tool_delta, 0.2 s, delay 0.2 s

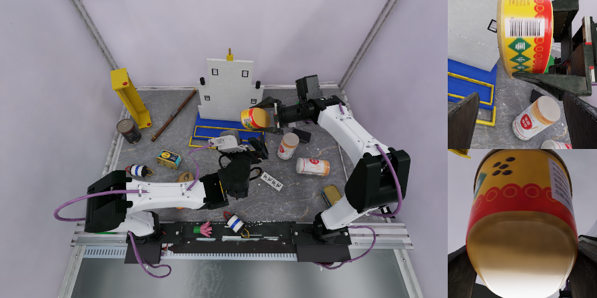R 87 587 441, -87 48 14, 9 43 -90, 69. L 62 573 355, 15 -1 99, 86 -49 -14, 71. Camera 857, -3 87 49, 100 3 0

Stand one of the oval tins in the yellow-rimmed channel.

R502501500500501500460 L497506520498499500508
